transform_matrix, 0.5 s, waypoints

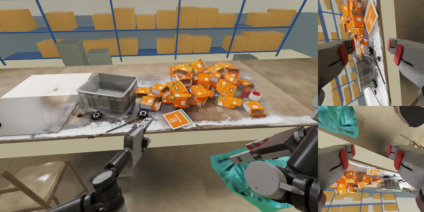R 451 -403 129, 36 21 -91, -50 86 0, 106. L 599 61 131, 85 -23 -47, -45 13 -88, 106. Base. Camera 75 -1 733, 78 0 -63, 0 -100 0
right matrix: -0.784 -0.504 0.364 0.451 -0.456 0.864 0.213 -0.403 -0.422 0.001 -0.907 0.129; gripper: 0.106
left matrix: -0.265 -0.453 0.851 0.599 -0.964 0.133 -0.229 0.061 -0.009 -0.881 -0.472 0.131; gripper: 0.106
base: 0.000 0.000 0.000

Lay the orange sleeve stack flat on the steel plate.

right matrix: -0.784 -0.503 0.364 0.451 -0.455 0.864 0.213 -0.404 -0.422 0.002 -0.907 0.129
left matrix: -0.265 -0.453 0.851 0.599 -0.964 0.134 -0.229 0.060 -0.011 -0.881 -0.473 0.131; gripper: 0.105
base: 0.023 0.008 -0.046
